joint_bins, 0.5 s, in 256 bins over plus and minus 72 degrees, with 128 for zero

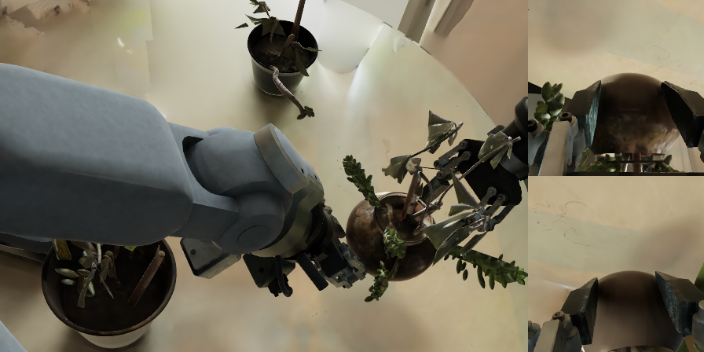R joints 48 41 -98 96 -135 6 58, 414 -119 108, -17 45 -88, -94 -34 1, 51. L joints 131 50 -78 -123 88 -23 7, 377 -16 111, 21 -55 -81, 94 35 1, 52. Camera -7 206 845, 55 -14 -82, -8 -99 12

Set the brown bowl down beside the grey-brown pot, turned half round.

131 114 128 151 143 160 99 144 123 131 134 148 161 141 78 146
